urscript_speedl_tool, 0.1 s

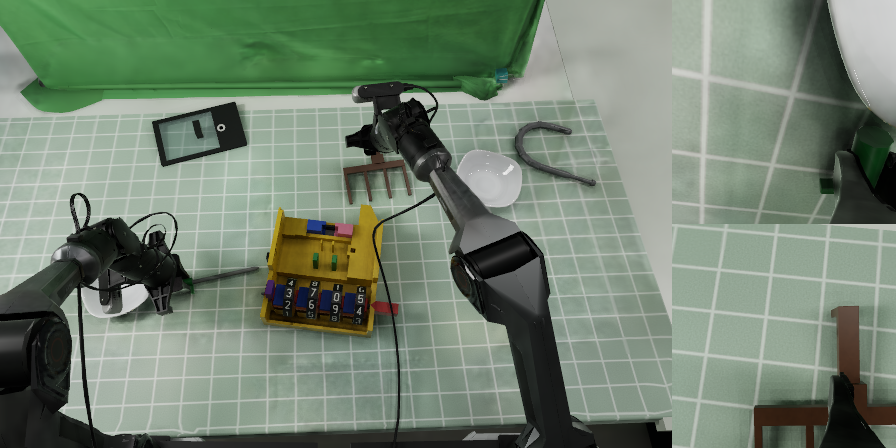R 85 786 561, -8 88 47, 99 1 16, 33. L -280 845 290, 19 98 6, -23 -1 97, 16. Camera 860, 0 90 44, 100 0 0

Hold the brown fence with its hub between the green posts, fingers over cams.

speedl(in_tool([0.002, -0.001, 0.003, 0.00, 0.00, 0.00]), a=5) # right
rq_move(171) # right
speedl(in_tool([0.000, 0.000, 0.000, 0.00, 0.00, 0.00]), a=5) # left
rq_move(255) # left
